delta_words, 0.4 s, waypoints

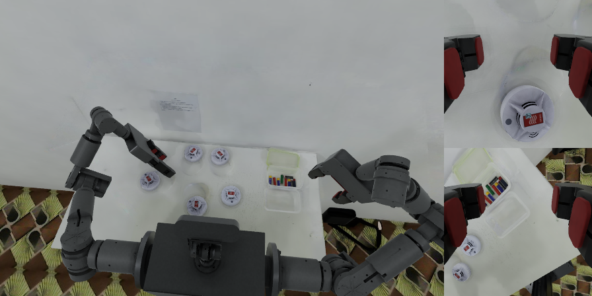R 424 985 445, 2 95 30, 67 21 -72, 106. L -264 1224 660, 43 90 0, 42 -20 -88, 106. Camera 1271, 1 85 53, 100 -1 0

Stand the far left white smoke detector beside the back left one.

R tipaway 0 L left 66 up 42 near 62 tipaway 12 cw 23 tipright 9 close 1
